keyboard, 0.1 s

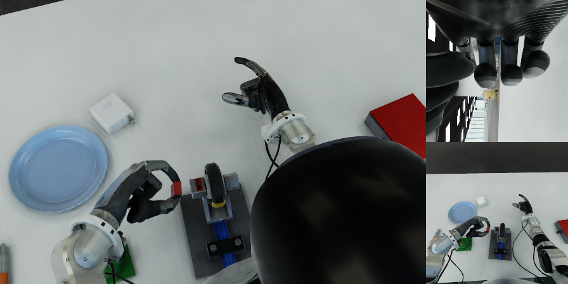R 34 631 487, -96 -17 22, -18 -19 -96, 84, tips -16 -42 138, -19 -145 130, 5 -76 88, 19 -80 85, 30 -85 75. L -53 574 255, 87 48 13, -12 -5 99, 19, tips -1 79 134, -3 112 133, 7 79 84, 22 81 85, 36 82 77. Camera 714, 0 86 50, 100 0 0

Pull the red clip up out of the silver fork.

L> a5 f9 s2 i1 e2 j6 x19
